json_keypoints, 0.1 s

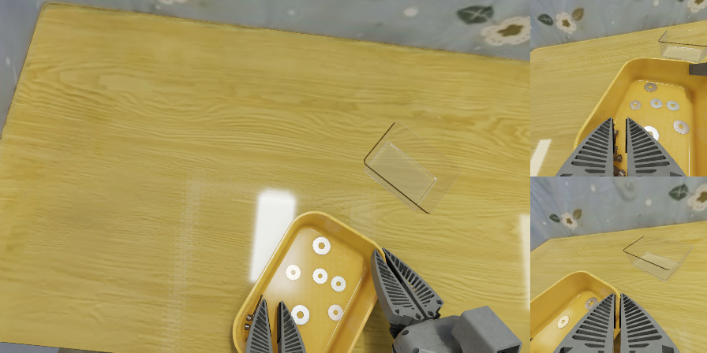R 376 -127 59, 81 22 -54, 12 -97 -23, 7. L 309 42 42, 76 -3 -65, -17 -97 -15, 19. Camera 341 87 655, 28 -7 -96, -5 -100 6
{"right": {"points": [279.3, -154.0, 124.4, 374.7, -114.1, 62.1, 377.8, -140.1, 56.0]}, "left": {"points": [218.1, 46.1, 119.4, 305.9, 22.7, 38.6, 312.6, 61.0, 44.5]}}

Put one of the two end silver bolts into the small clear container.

{"right": {"points": [279.4, -153.8, 124.6, 375.0, -116.4, 61.6, 377.5, -137.7, 56.6]}, "left": {"points": [218.0, 46.1, 119.2, 305.7, 23.0, 38.3, 312.4, 60.9, 44.1]}}
